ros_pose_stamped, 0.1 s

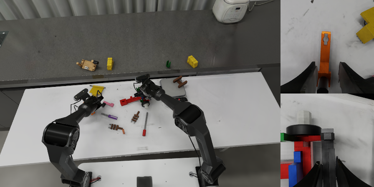R 454 -48 51, 40 -5 -92, 22 -96 15, 17. L 381 296 56, 40 35 -85, 65 -76 -1, 27. Camera -98 10 933, 53 -1 -85, -5 -100 -2
right_pose: {position: {x: 0.4544, y: -0.0483, z: 0.0512}, orientation: {x: 0.971, y: 0.123, z: 0.198, w: 0.053}}
right_gripper: {position: 0.0166}
left_pose: {position: {x: 0.3810, y: 0.2961, z: 0.0564}, orientation: {x: -0.902, y: -0.330, z: -0.258, w: 0.102}}
left_gripper: {position: 0.0274}

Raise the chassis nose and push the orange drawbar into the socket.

right_pose: {position: {x: 0.4537, y: -0.0493, z: 0.0483}, orientation: {x: 0.972, y: 0.122, z: 0.193, w: 0.055}}
right_gripper: {position: 0.0000}
left_pose: {position: {x: 0.3789, y: 0.3001, z: 0.0560}, orientation: {x: -0.901, y: -0.330, z: -0.258, w: 0.111}}
left_gripper: {position: 0.0282}
